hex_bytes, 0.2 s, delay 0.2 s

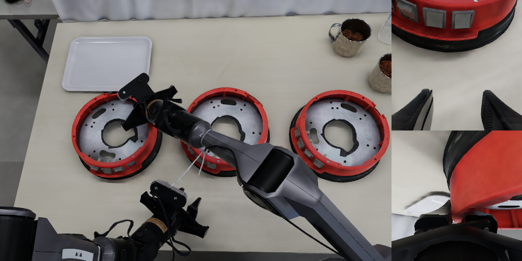R -197 793 414, -45 71 53, -76 0 -64, 11. L -68 785 157, 40 68 61, 87 -7 -49, 43. Camera 853, -6 92 39, 100 7 0

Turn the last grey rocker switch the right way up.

800800800800800800FFF7F777880089382D79890C
